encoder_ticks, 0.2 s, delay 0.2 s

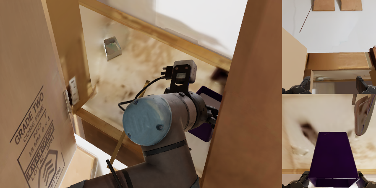R joints -36 -108 -76 -53 50 45, 668 178 89, 77 -5 -64, 5 100 -1, 88. L joints 154 -107 116 -135 -139 48, 254 599 101, 85 3 -52, -1 100 3, 88. Camera 149 1 764, 52 37 -77, 57 -82 0
1637,819,1181,1446,2617,2564,88,3806,832,3363,508,467,2595,88

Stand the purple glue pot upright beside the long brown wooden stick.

1636,817,1182,1445,2617,2564,88,3806,832,3363,508,467,2595,88
